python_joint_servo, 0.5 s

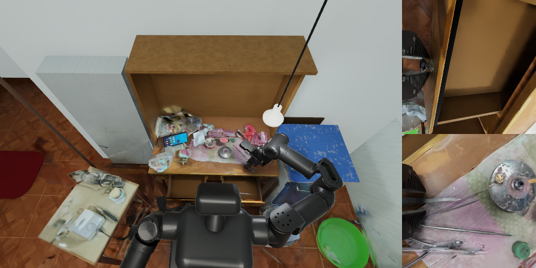R joints -75 -61 76 -112 -92 75 -9, 427 -222 20, 16 17 -97, 76 -65 1, 27. L joints 63 23 14 -145 61 41 3, 189 147 -72, 49 -50 -71, 0 -82 58, 20. Camera -128 31 1230, 54 3 -84, 3 -100 -2
right.servo_j([-1.314, -1.069, 1.331, -1.956, -1.600, 1.311, -0.162])
right.gripper.move(0.027)
left.servo_j([1.104, 0.409, 0.251, -2.522, 1.069, 0.721, 0.059])
left.gripper.move(0.020)

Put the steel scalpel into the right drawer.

right.servo_j([-1.360, -1.071, 1.419, -1.955, -1.595, 1.258, -0.151])
right.gripper.move(0.028)
left.gripper.move(0.006)
